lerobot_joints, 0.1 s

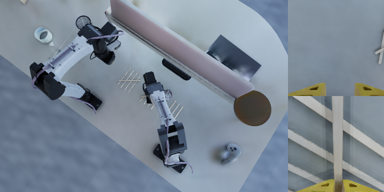R joints 51 119 83 -56 0 106, 236 -15 22, -2 -1 -100, -82 -57 2, 5. L joints -4 85 73 -79 0 -3, 247 292 155, -1 0 -100, -1 -100 0, 23. Camera 124 -43 964, 9 7 -99, 58 -81 -1
{"right_j1.pos": 51.0, "right_j2.pos": 118.8, "right_j3.pos": 83.4, "right_j4.pos": -55.9, "right_j5.pos": 0.0, "right_j6.pos": 106.4, "right_grip.pos": 5, "left_j1.pos": -4.2, "left_j2.pos": 85.4, "left_j3.pos": 73.4, "left_j4.pos": -78.9, "left_j5.pos": 0.4, "left_j6.pos": -3.3, "left_grip.pos": 24}

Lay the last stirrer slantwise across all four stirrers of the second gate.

{"right_j1.pos": 51.0, "right_j2.pos": 118.8, "right_j3.pos": 83.5, "right_j4.pos": -55.9, "right_j5.pos": 0.0, "right_j6.pos": 106.4, "right_grip.pos": 2, "left_j1.pos": -4.2, "left_j2.pos": 85.4, "left_j3.pos": 73.4, "left_j4.pos": -78.9, "left_j5.pos": 0.4, "left_j6.pos": -3.3, "left_grip.pos": 25}
